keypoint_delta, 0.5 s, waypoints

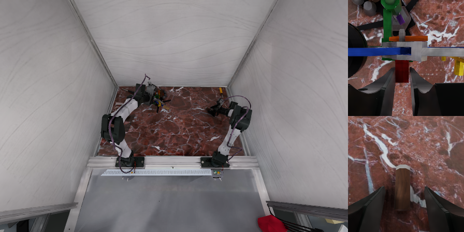R 344 943 636, -78 25 57, 59 -2 81, 54. L -171 813 619, 37 69 62, 85 3 -53, 16. Camera 964, 1 86 51, 100 -1 0

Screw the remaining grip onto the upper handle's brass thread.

R499501499504500505499503497 L500500500486499508514500491
